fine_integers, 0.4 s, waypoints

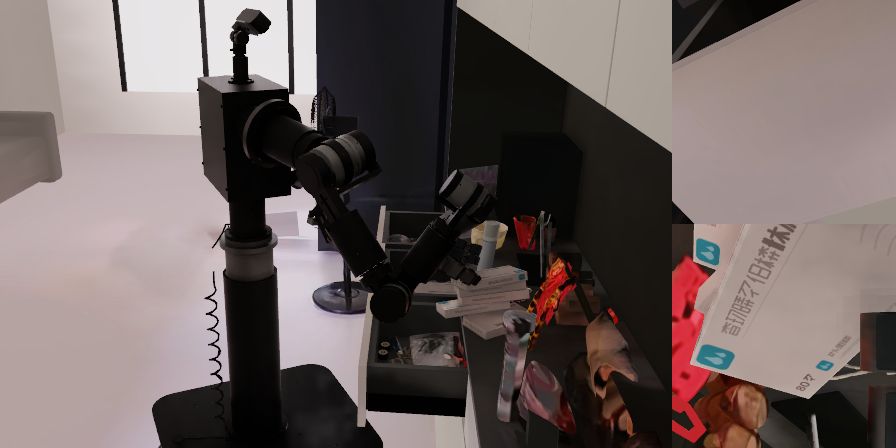R 423 -461 122, 73 -41 -54, -46 -89 4, 49, tips -105 -52 140, -137 -144 126, -83 -129 133, -60 -148 126. L 484 415 -83, 91 29 -30, 29 -96 -4, 114, tips -112 41 144, -161 174 130, -135 196 130, -109 215 121. Base. Camera -482 -1762 821, 36 87 -34, 92 -38 0
42269,-46098,12185,24864,-5861,13354,4882,-10482,-5195,13972,-13714,-14410,12619,-8324,-12897,13349,-6015,-14774,12586,48357,41505,-8321,-23589,-3150,-17215,11400,-11163,4114,14419,-16069,17407,12994,-13540,19596,12956,-10906,21520,12142,0,0,0

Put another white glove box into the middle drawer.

42269,-46098,12185,24864,-5861,13354,4497,-10453,-5186,13979,-13714,-14410,12619,-8067,-12550,13225,-5857,-14543,12494,48357,41495,-8332,-23600,-3161,-17193,11400,-11169,4138,14410,-16053,17390,13004,-13522,19575,12968,-10857,21458,12173,-6,-1,0
